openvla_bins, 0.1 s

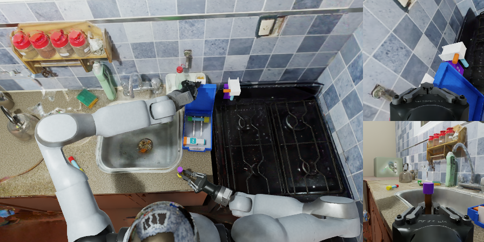R -5 230 1089, -86 -43 26, 50 -78 37, 16. L 85 -175 1088, 53 -46 71, 41 87 25, 0. Camera 1143, -2 -43 -90

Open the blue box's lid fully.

128 128 128 128 128 128 0 128 127 129 128 127 128 0
